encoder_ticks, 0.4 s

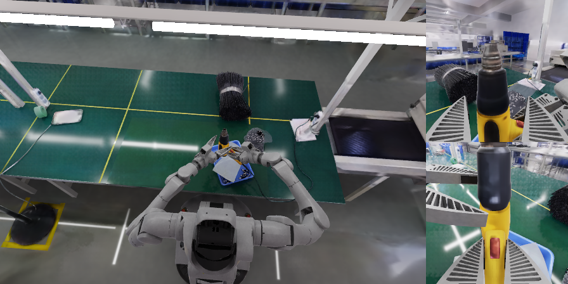R joints -56 -54 -20 -120 42 -47 26, 552 -62 165, 47 67 -57, 82 -58 -1, 38. L joints 77 31 18 -133 -29 34 1, 565 -12 244, 80 -57 -20, -58 -81 0, 105. Camera -175 7 1374, 55 3 -84, 8 -100 1
1407,1437,1823,683,2531,1510,2348,38,2926,2401,2252,532,1717,2434,2057,105

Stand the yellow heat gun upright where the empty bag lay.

1407,1437,1823,683,2531,1510,2348,12,2891,2385,2271,566,1721,2441,2057,91
